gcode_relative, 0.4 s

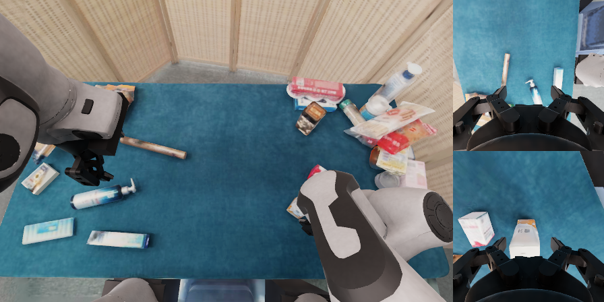R 289 -234 103, 14 19 -97, -79 61 0, 85. L 333 245 317, 2 -1 -100, -100 -1 -2, 85. Camera 185 5 743, 38 2 -92, 7 -100 1

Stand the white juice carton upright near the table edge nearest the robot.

T1 G91 G1 X1.7 Y1.7 Z-9.4 A0.0 B0.0 C0.0 S83.7
